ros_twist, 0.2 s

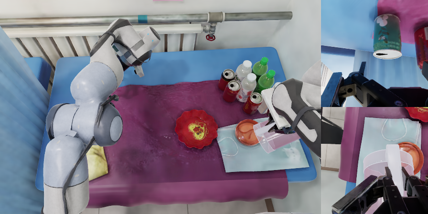R 351 -358 248, -10 18 -98, 98 19 -6, 20. L 666 306 132, -18 75 -64, -96 -27 -4, 88. Camera 1 42 1142, 45 0 -89, -4 -100 -2

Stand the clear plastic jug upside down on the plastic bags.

right_twist: {linear: {x: 0.000, y: -0.060, z: -0.053}, angular: {x: -0.68, y: 0.08, z: -0.22}}
right_gripper: {position: 0.000}
left_twist: {linear: {x: -0.003, y: 0.017, z: -0.011}, angular: {x: -0.01, y: 0.00, z: 0.01}}
left_gripper: {position: 0.088}
